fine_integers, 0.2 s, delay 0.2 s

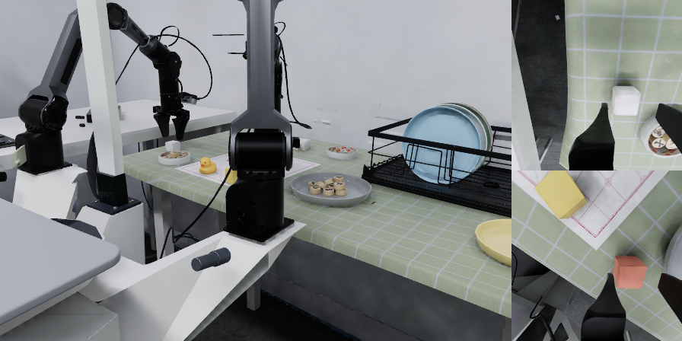R 251 -150 57, 0 0 -100, 54 -84 0, 58. L 418 309 53, 1 0 -100, -8 -100 0, 59. Camera -567 -676 372, 79 54 -30, 57 -82 0
25055,-14950,5721,30147,8760,64,5798,41771,30938,5316,31348,-1278,180,5929

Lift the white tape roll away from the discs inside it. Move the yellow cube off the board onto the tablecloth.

26163,-10477,9319,28752,12722,117,5836,38520,26932,8991,31287,-2160,272,9980
